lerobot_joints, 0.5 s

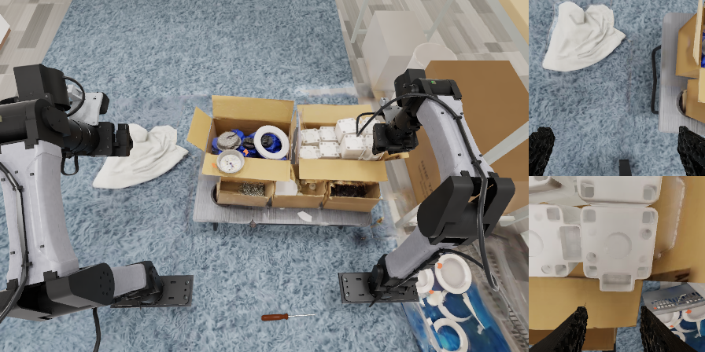R joints -4 100 95 -80 0 -3, 337 -326 178, 10 0 -100, -1 -100 0, 42. L joints 13 77 98 -84 6 10, 276 356 305, 47 1 -88, 2 -100 0, 94. Camera -93 24 845, 47 -3 -88, -2 -100 2
{"right_j1.pos": -3.5, "right_j2.pos": 99.6, "right_j3.pos": 95.2, "right_j4.pos": -79.6, "right_j5.pos": -0.4, "right_j6.pos": -3.3, "right_grip.pos": 45, "left_j1.pos": 12.7, "left_j2.pos": 77.3, "left_j3.pos": 98.2, "left_j4.pos": -83.5, "left_j5.pos": 6.0, "left_j6.pos": 9.9, "left_grip.pos": 100}

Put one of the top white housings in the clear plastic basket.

{"right_j1.pos": -3.5, "right_j2.pos": 103.2, "right_j3.pos": 96.0, "right_j4.pos": -80.2, "right_j5.pos": 0.1, "right_j6.pos": -2.0, "right_grip.pos": 43, "left_j1.pos": 12.7, "left_j2.pos": 77.3, "left_j3.pos": 98.2, "left_j4.pos": -83.5, "left_j5.pos": 6.0, "left_j6.pos": 9.9, "left_grip.pos": 100}
